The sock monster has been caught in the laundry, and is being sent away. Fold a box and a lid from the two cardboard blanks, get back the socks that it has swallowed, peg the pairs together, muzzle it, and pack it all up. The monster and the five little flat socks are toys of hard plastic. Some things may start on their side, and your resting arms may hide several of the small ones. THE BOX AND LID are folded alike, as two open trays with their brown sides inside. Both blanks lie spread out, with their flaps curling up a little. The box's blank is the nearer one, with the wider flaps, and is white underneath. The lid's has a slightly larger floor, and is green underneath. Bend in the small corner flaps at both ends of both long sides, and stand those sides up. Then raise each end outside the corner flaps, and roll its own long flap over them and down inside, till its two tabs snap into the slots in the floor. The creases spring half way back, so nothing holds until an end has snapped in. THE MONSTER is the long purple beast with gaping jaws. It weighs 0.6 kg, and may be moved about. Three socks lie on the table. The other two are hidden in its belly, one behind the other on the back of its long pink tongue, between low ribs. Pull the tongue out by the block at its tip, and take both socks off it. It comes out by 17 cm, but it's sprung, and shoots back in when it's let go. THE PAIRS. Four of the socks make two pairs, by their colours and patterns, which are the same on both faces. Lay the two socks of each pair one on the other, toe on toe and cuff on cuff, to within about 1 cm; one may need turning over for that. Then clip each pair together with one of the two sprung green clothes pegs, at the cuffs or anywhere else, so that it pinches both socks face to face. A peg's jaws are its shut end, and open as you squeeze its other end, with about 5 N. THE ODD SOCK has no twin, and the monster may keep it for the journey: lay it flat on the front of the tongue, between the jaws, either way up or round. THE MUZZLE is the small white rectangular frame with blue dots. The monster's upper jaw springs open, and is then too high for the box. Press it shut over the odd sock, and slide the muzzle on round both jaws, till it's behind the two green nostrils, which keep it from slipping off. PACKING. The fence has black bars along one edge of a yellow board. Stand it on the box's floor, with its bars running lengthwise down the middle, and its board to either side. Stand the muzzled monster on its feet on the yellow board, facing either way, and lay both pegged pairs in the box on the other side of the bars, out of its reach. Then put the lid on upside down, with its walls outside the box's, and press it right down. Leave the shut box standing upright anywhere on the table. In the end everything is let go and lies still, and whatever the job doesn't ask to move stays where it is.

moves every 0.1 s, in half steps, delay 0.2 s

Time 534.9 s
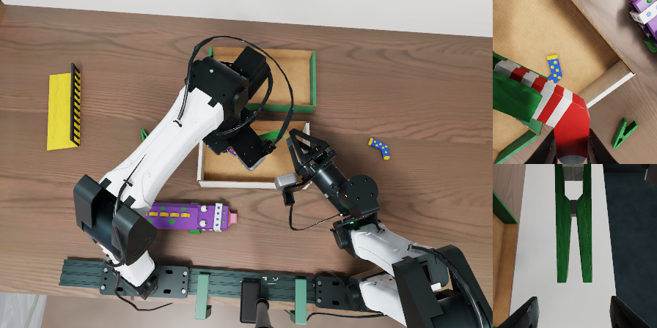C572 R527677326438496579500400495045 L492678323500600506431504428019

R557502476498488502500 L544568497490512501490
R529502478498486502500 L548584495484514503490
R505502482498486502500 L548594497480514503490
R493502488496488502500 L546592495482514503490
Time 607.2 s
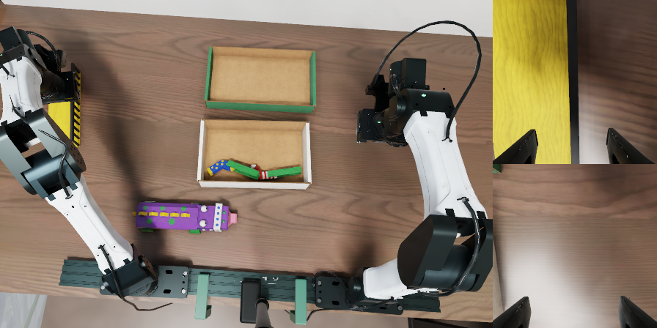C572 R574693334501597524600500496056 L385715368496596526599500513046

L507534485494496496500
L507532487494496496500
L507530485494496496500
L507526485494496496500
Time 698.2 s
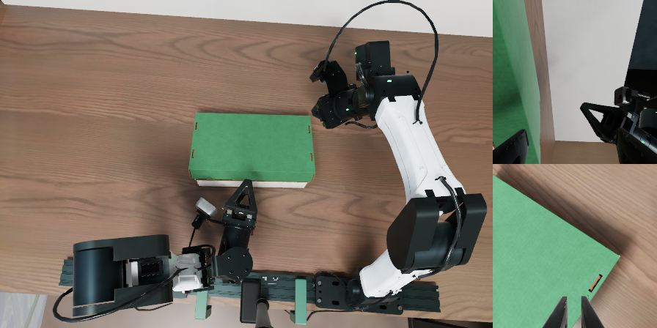C572 R541688345455585527580524555007 L504690302522507597498400507058

R427518485517444509500 L506506498500506504500
R427522487517444509500 L506506498500504504500
R425530487515444509500 L506506498500504504500
R427538487513444509500 L506506496
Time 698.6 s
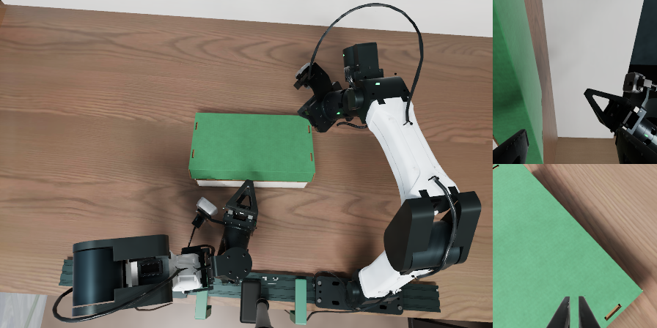C572 R532687344446580525563519575006 L504691302524507597500400507058

R427540487513444509500 L504506498
R427534489515444509500 L504506498
R443524492511458507500 L504506498
R448518497511460507494 L506506498
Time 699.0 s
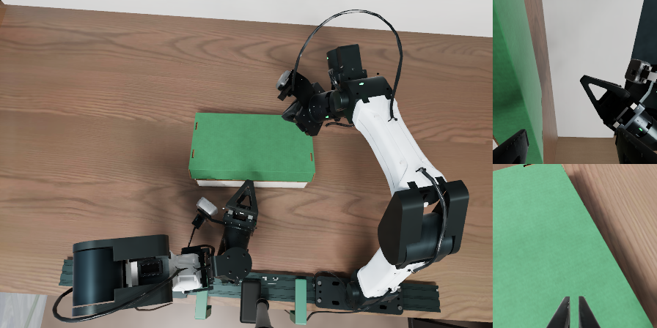C572 R523690342438577517542514590006 L504691302524507597500400507058

R450512501513464509494 L504506498
R448512501511464509500 L504506498
R458512499507472508500 L506506498
R462510503507476508500 L506506498
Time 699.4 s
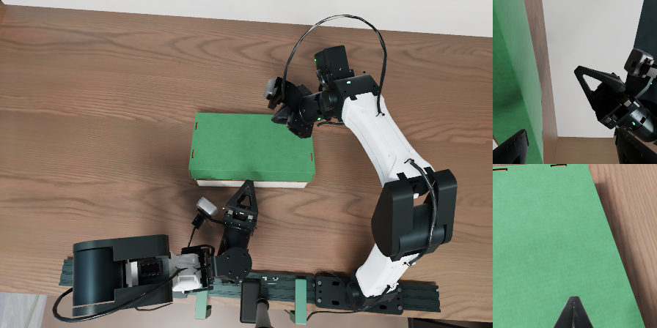C572 R517692341435575510525509596000 L504691302524507597500400507058

R464510500504478506500 L504506498
R462512501504476506500 L504506498
R460514499504476506500 L506506498
R462514499504476506500 L506506496
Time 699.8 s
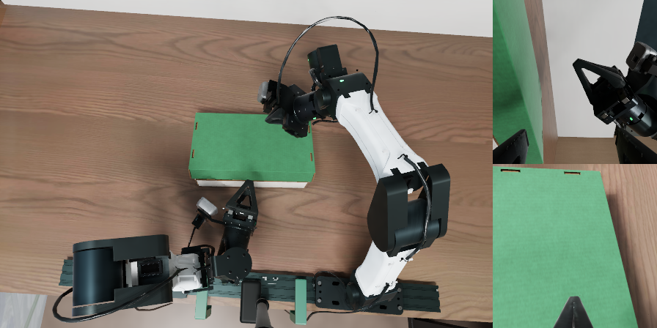C572 R514693341433574507515505599000 L504691302524507597500400507058

R464514498502478506500 L506506496
R470512500500484506500 L504506498
R474510502498488506500 L504506498
R478510501498492504500 L504506498
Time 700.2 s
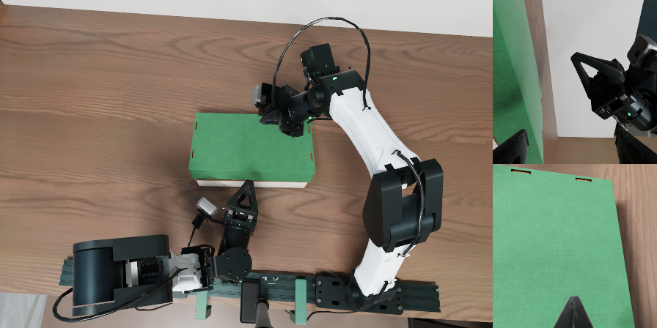C572 R511693340432573503506502600000 L504691302524507597500400507058

R480510501496492504500 L506506498
R480512501496492504500 L504506498
R480512501496494504500 L504506498
R480512501496494504500 L504506498
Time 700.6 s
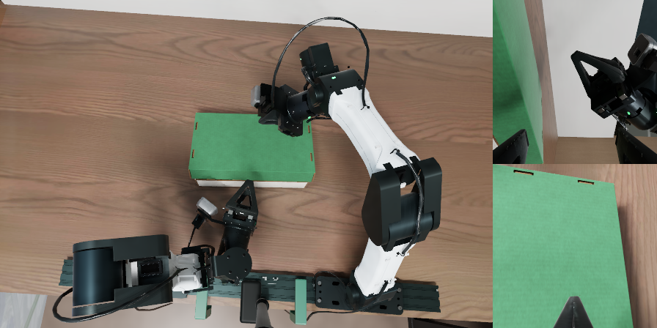C572 R510693340431572503504501600000 L504691302524507597500400507058

R480512501496494504500 L506506498
R480512501496494504500 L506506498
R480512501496494504500 L504506498
R480512501496494504500 L504504498
R480512501496494504500 L504504498
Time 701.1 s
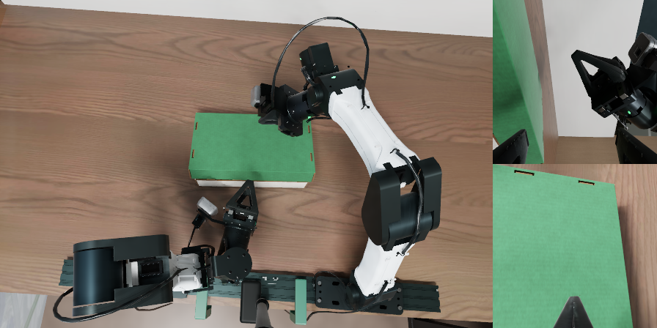C572 R510693340431572502504501600000 L504691302524507597500400507058

R484510501496496502500 L504504498
R490504501 L502504498
R496498502 L502504498
L502504498
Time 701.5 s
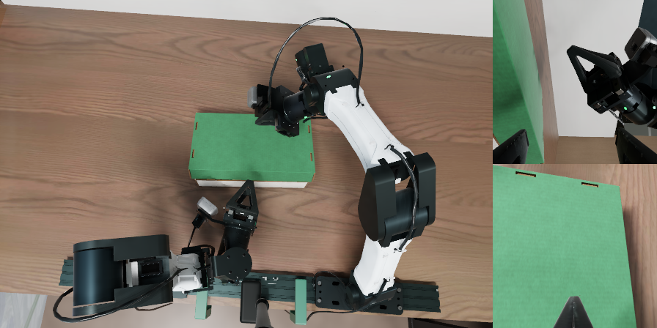C572 R508695340430572500502502600000 L504691302524507597500400507058

L502504498
L502504498
L502504498
hold
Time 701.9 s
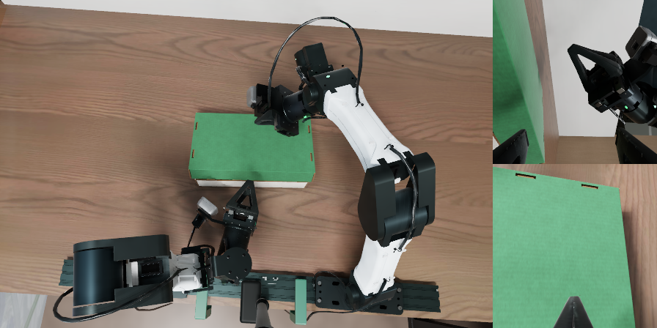C572 R508695340430571500502502600000 L504691302525507597501400507058

hold
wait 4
R492510525494500500500
R483520551490500501500
R485522547492500501500
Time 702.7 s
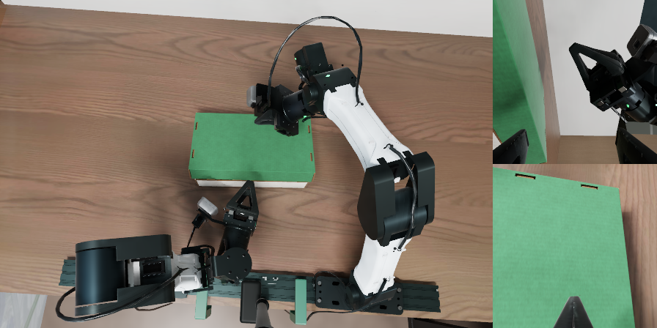C572 R508695341430571499502503600000 L504691301525507597501400507058

R485526549490500501500
R484520559488500501500
R485512551494500502500
R487530549494500502500
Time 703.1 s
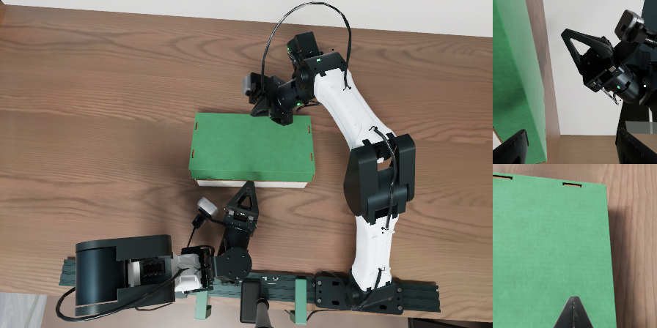C572 R505698349430572494502510599000 L505691301525507597501400507058

R490536553492500503500
R492558553
R498576536
R503560518
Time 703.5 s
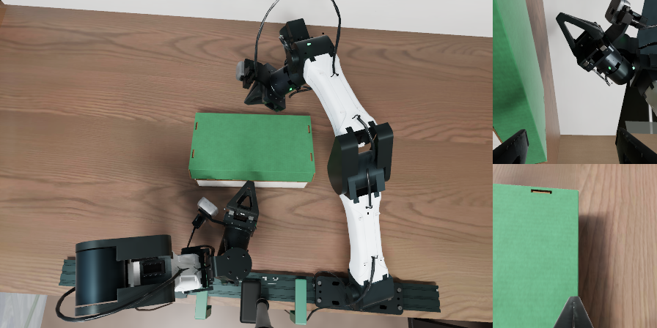C572 R502703358430570490501514599000 L505691301525507597501400507058

R505544512
R505536508
R506540502
R509542491494502498500
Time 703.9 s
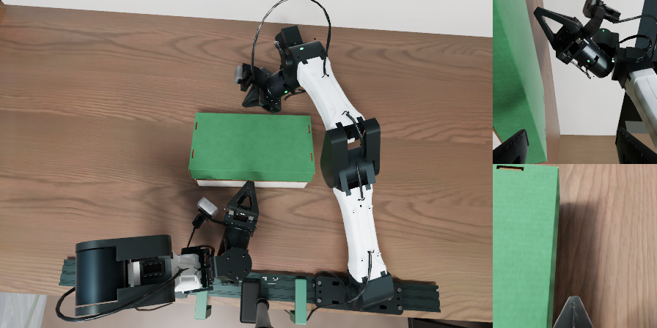C572 R500713362429570490501515599000 L505691301525507597501400507058

R509540489494502498500
R509538489494502498500
R509536489494502498500
R509532491494502498500
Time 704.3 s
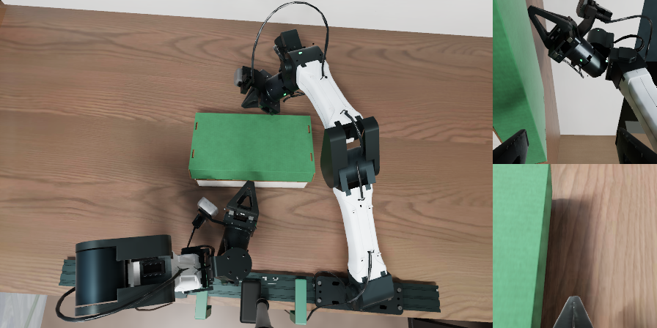C572 R500717362429570491500514599000 L505691301525507597501400507058

R509534491494502498500
R509536489494502498500
R511536487494502498500
R511532487492502499500
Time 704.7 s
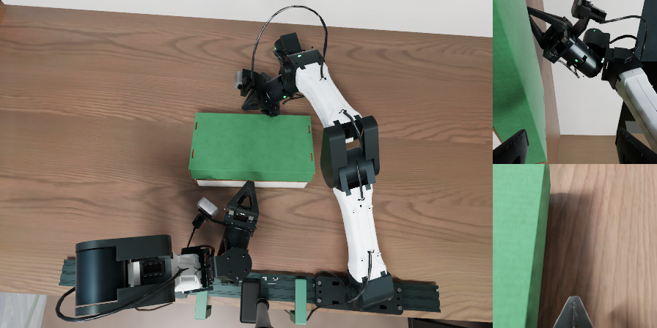C572 R500719362429570491500513599000 L505691301525507597501400507058

R509522491494502498500
R510518493
R510518493494502498500
R510518493494502498500
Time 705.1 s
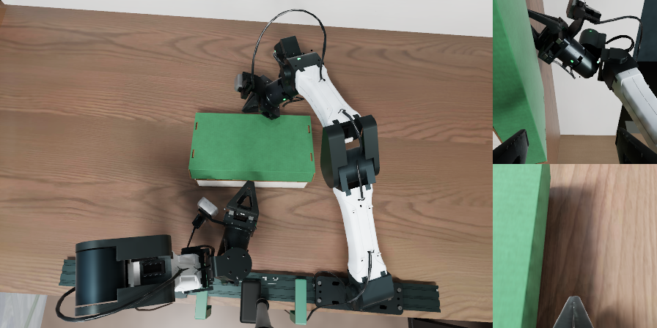C572 R501721361429570490500514599000 L505691301525507597501400507058

R510518493
R510518493
R510518493
R508516493
R508514493
R508514493
R508514493
R508514493
R508514493
R508514493
R508514493
R508512493
R506512496
R506512496
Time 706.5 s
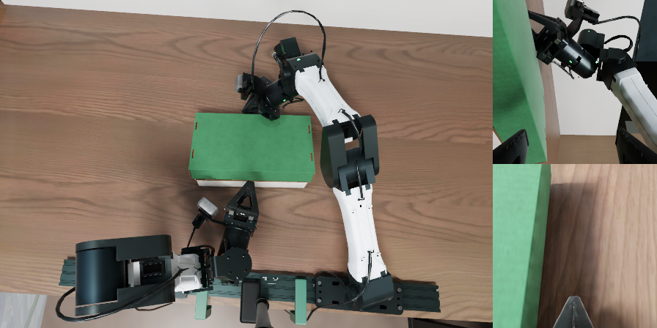C572 R501722361429570490500515599000 L505691301525507597501400507058

R506512496
R506512498
R508512497
R506512498
R506512498
R506512498
R507508485
R506502476
R506498468498502494500
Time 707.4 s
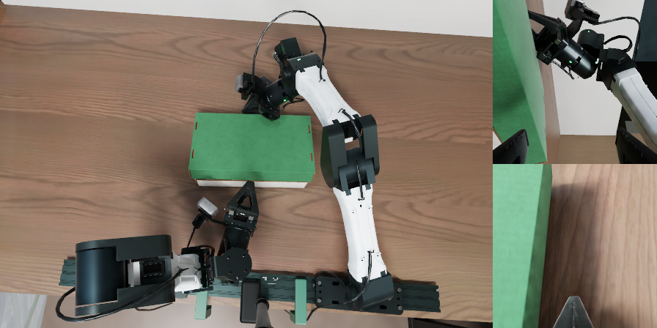C572 R501722361428569490500515599000 L505691301525507597501400507058

R508494465497500492500
R508490469497502492500
R506482476499500492500
R503476478499500492500
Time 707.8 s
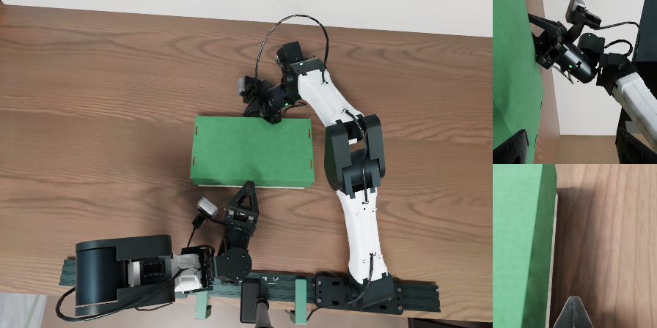C572 R501721357427568490501516599000 L505691301525507597501400507058

R503468478502500494500
R501452486502500494500
R498438498
R493418518508500497500
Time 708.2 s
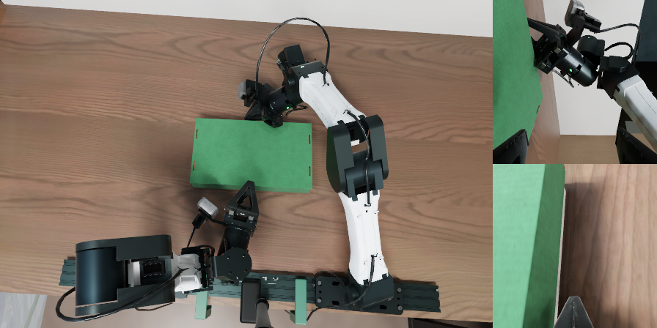C572 R502721355428569488501518598000 L505691301525507597501400507058

R489400541514500501500
R489418541518500503500
R492454529514500501500
R497484510506500500500
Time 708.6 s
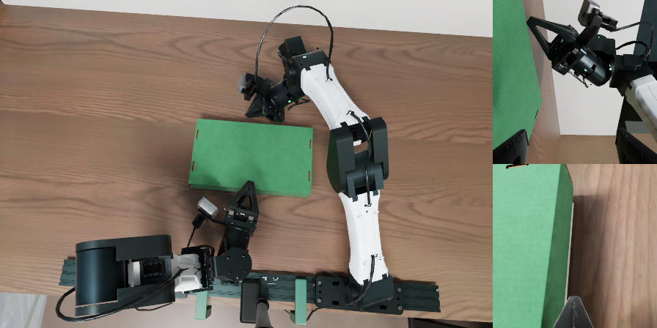C572 R503712355429570487502520598000 L505691301525507597501400507058

R497486510506500500500
R497484512508500499500
R497484510506500500500
R497484510506500500500
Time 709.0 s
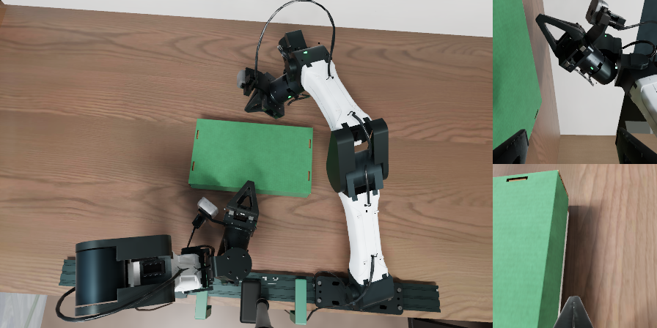C572 R502711356429570488502519598000 L505691301525507597501400507058

R495484510506500500500
R495482510508500499500
R495482512508500499500
R497482510506500500500
R497482510506500500500
R497482512508500499500
R497480512508500499500
R497482512508500499500
R495480512508500499500
R495482512508500499500
R497482512508500499500
R497482512508500499500
R497482510506500500500
R497482510506500500500
R495480512508500499500
R495480512508500499500
R497480512508500499500
R497480512508500499500
R495476484512502499500
R495472454516504499500
R497462448512504497500
R490430445518504499500
R488426435520506501500
R488440437512506501500
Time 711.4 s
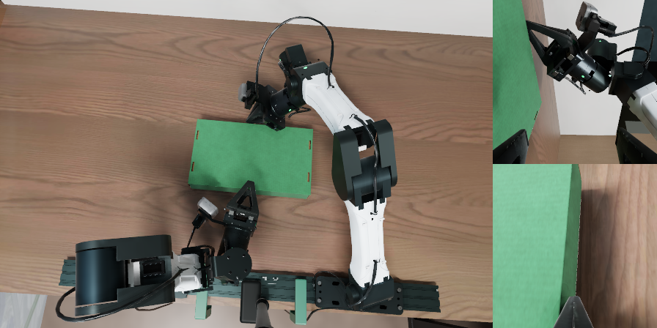C572 R503715350430571491503515599000 L505691301525507597501400507058

R485446423506504502500
R487448433514506501500
R495450448512508499500
R493452452516508499500
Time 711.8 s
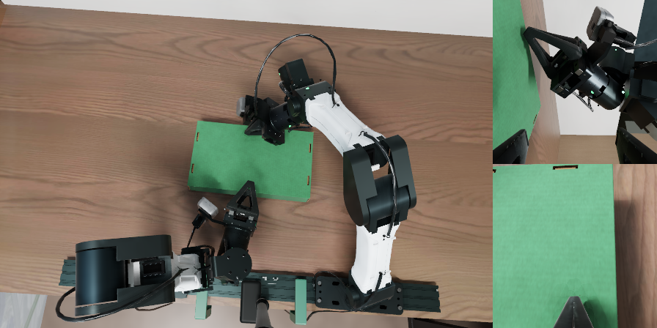C572 R502711339430571495504511599000 L505691301525507597501400507058

R495466452518510501500
R499492460512508499500
R499506480508506497500
R498502500506506498500
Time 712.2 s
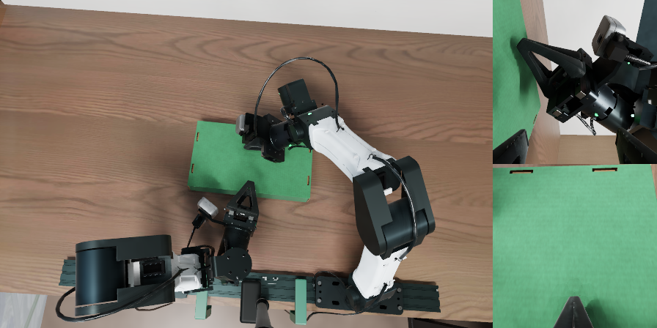C572 R502710329430571500506506600000 L505691301525507597501400507058

R500502502504504496500
R502506500502504494500
R506516496501504492500
R508522493499504492500
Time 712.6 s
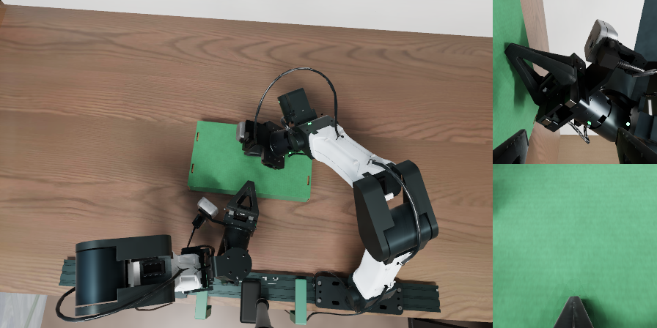C572 R502712327430571502508505600000 L505691301525507597501400507058

R509526491497504490500
R509526491497506488500
R511532491495506486500
R513538489495506486500
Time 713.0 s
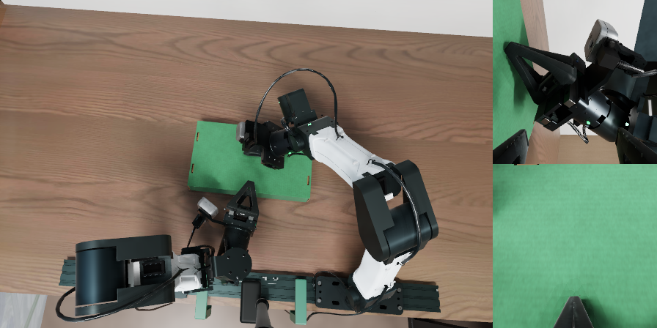C572 R502712327429570502507504600000 L505691301525507597501400507058

R515542487493506484500
R517546485493506482500
R517546485493506482500
R517546485493506482500
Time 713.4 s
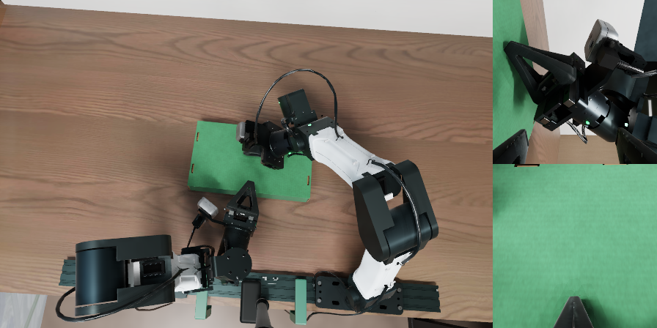C572 R502712327428570502507504600000 L505691301525507597501400507058

R517546485493506482500
R517546485493506482500
R517546485493506482500
R517546485493506482500
R517546485491506483500
R517546485493506482500
R515534489493504484500
R511520491495504488500
R508506495497504492500
R504494498498502494500
R504480502500502496500
R504466506504500500500
R525442508506502502500
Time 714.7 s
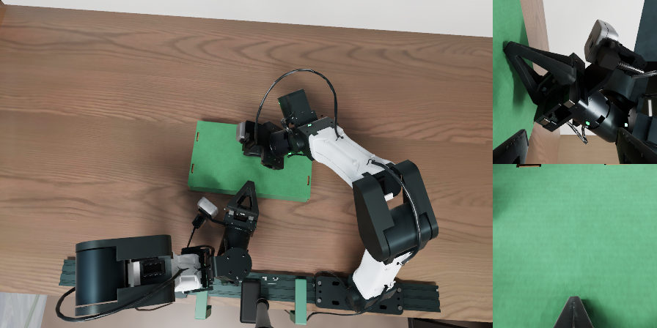C572 R502712327428570501507506600000 L505691301525507597501400507058

R541418507508500501500
R567394506514500503534
R573374507527498508534
R578366501531496510540
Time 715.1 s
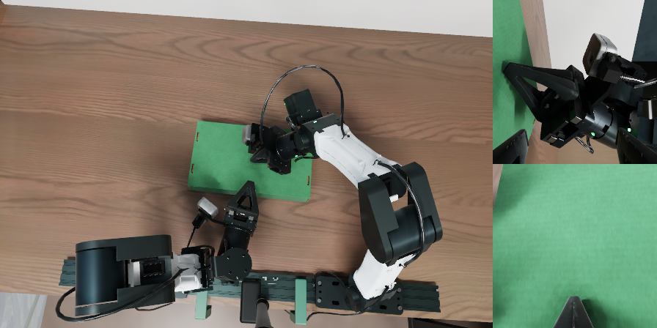C572 R508711322431572494509516598007 L505691301525507597501400507058

R582372493531494510537
R550402503529492508525
R519430515530492506508
R499450516526492504500
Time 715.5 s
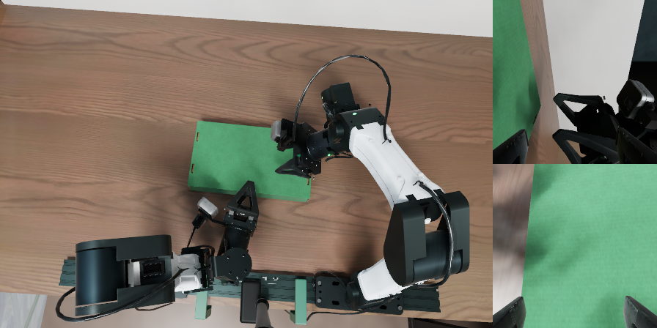C572 R522697319430571496511516598066 L505691301525507597501400507058

R497456512520496505500
R497456512518496505500
R497456512516498505500
R497456512516498503500
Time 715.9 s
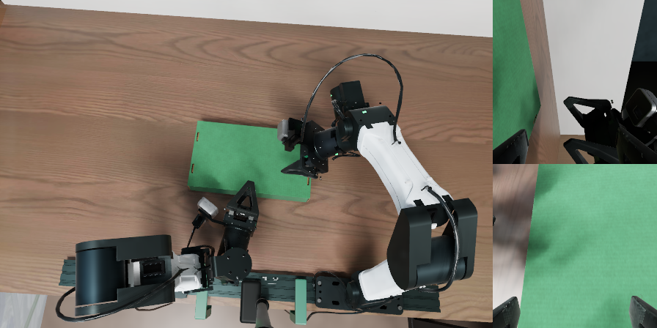C572 R523695319429571497508512599070 L505691301525507597501400507058

R497456512516498503500
R499456514518498503500
R497456514518500503500
R497456514518500503500
R499458512516500503500
R499458512516500503500
R499458512516500503500
R499458512516500503500
R499458512516500503500
R499462512514500503500
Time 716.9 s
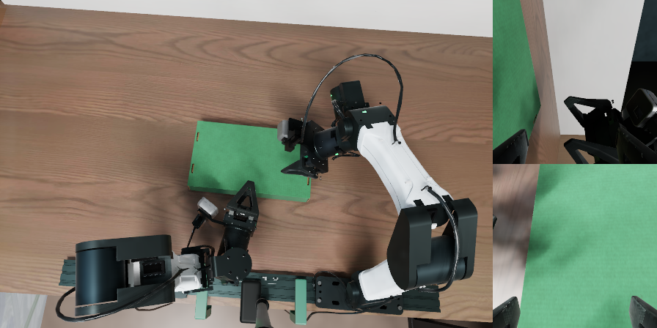C572 R523695319429571498508511599070 L505691301525507597501400507058

R499474510510500501500
R498488506
R500496504
R500496504
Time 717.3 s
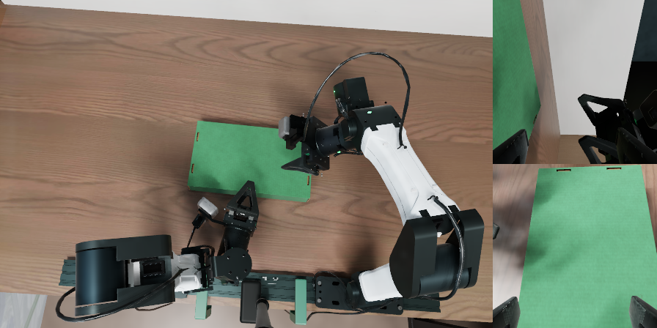C572 R523691320428570502508505600070 L505691301525507597501400507058

R500496504
R500496504
R500496504
hold
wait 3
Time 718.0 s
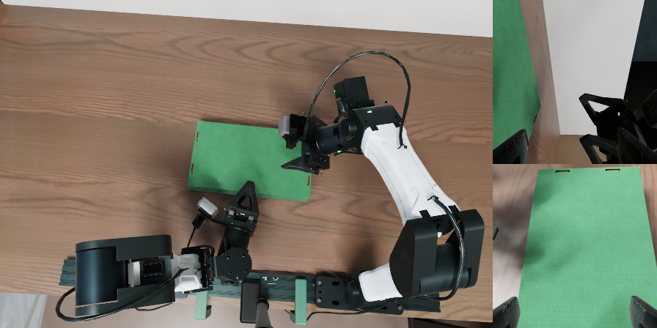C572 R523690320428570502508505600070 L505691301525507597501400507058

hold
hold
hold
hold
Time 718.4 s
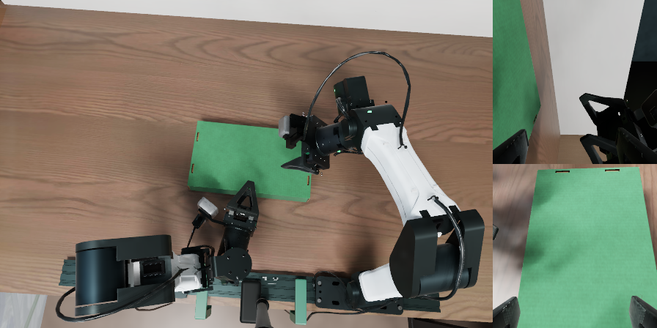C572 R523690320428570502508505600070 L505691301525507597501400507058

hold
hold
hold
hold
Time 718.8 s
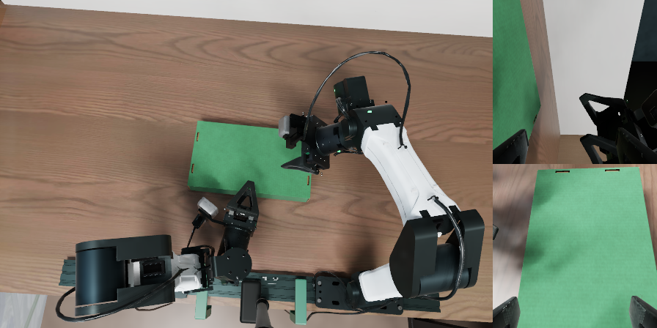C572 R523690320428570502508505600070 L505691301525507597501400507058

hold
hold
hold
hold
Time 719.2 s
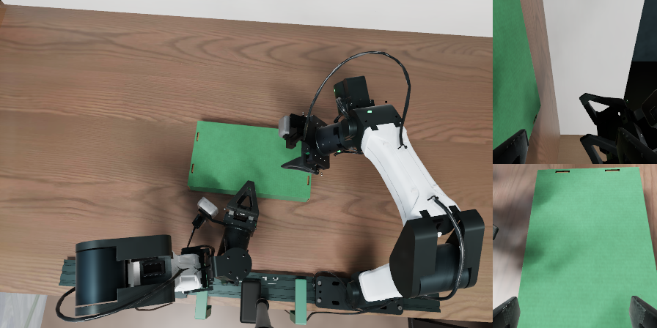C572 R523690320428570502508505600070 L505691301525507597501400507058

done
